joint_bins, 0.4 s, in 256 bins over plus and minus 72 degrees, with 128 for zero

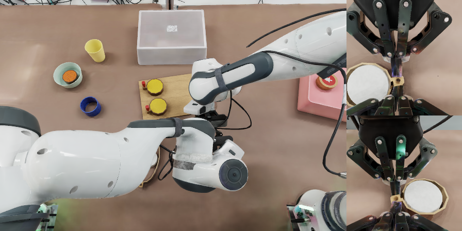R joints 14 43 32 -113 10 111 -145, 206 -136 23, -78 -7 -63, -9 100 1, 0. L joints -78 45 -3 -94 23 139 -102, 163 -146 24, 25 2 -97, 8 -100 0, 0. Camera 19 -15 867, 37 1 -93, 0 -100 0

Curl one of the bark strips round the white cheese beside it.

128 128 128 128 128 128 128 1 128 128 128 128 128 128 128 0
